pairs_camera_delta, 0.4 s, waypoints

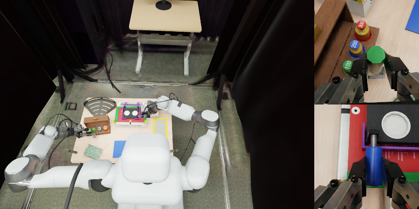R -126 97 1406, -54 36 76, 1 -90 43, 20. L -507 209 1297, 57 11 82, 48 76 -44, 20. Camera 1366, 2 -51 -86

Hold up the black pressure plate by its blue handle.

R: position x=+0 y=+0 z=+0 rotation rx=+0.0 ry=-0.1 rz=+0.1 grip=-13 | L: position x=+53 y=+17 z=+3 rotation rx=+0.0 ry=+0.8 rz=+0.7 grip=-13
